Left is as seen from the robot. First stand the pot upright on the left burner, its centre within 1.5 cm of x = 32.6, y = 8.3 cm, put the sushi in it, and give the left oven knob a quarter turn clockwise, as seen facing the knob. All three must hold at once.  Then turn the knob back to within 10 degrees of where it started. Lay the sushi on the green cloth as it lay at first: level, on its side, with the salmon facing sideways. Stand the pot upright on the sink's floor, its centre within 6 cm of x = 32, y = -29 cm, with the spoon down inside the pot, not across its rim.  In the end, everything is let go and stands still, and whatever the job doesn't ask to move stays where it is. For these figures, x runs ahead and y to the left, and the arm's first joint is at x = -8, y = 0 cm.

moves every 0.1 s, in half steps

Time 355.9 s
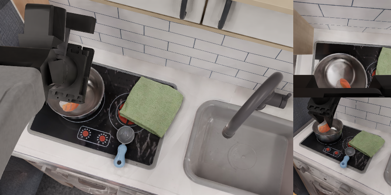C570 R465671315510590542598499479029

R500478510508502500490
R501492504
R500504502
R500506500
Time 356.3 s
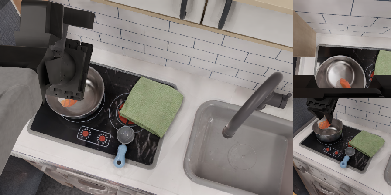C570 R465668316510589544598500479029

R500506502
R500506500
R502506500
R502506500
R502506500
R500506500
R500506500
R502506500
R524506495500504498490
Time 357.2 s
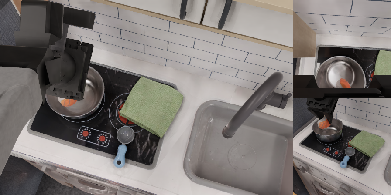C570 R465668316510589544598500478029

R545506490500506498490
R568506481500510498490
R588504474502514499490
R575500477502510499490
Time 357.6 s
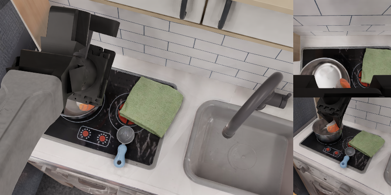C570 R476670313515589543595499469029

R571492480507506497490
R570484484509504498490
R563484486509504498490
R569486486509504498490
